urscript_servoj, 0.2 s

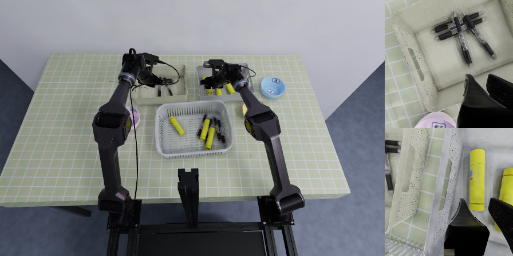R joints 17 148 -136 16 58 1, 559 -55 55, 35 32 -88, 25 -94 -24, 35. L joints -9 122 -116 -3 65 12, 516 213 128, 34 -5 -94, -33 -94 -6, 23. Camera -138 14 894, 48 2 -87, 0 -100 -2
servoj([0.3017, 2.5752, -2.3670, 0.2866, 1.0109, 0.0179]) # right
rq_move(166) # right
servoj([-0.1604, 2.1222, -2.0314, -0.0607, 1.1426, 0.2018]) # left
rq_move(197) # left

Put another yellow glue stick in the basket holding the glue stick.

servoj([0.3527, 2.4742, -2.3538, 0.2158, 1.1144, 0.0493]) # right
rq_move(165) # right
rq_move(196) # left
